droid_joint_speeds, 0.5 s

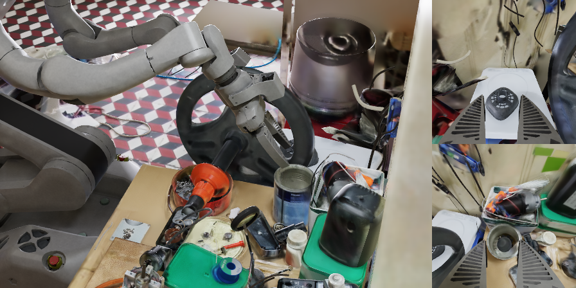R joints 17 -22 -43 -66 100 -69 -56, 748 -111 195, 55 10 -83, 17 -99 -1, 64. L joints 55 7 -5 -117 -3 54 -9, 637 269 44, 84 -6 -53, -7 -100 0, 74. Camera 994 -1445 1230, -24 76 -60, 95 30 0

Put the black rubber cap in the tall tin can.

[0.03, -0.17, -0.17, -0.19, 0.26, 0.11, -0.08, 0.42, 0.00, 0.00, 0.00, 0.00, 0.00, 0.00, 0.00, 0.38]
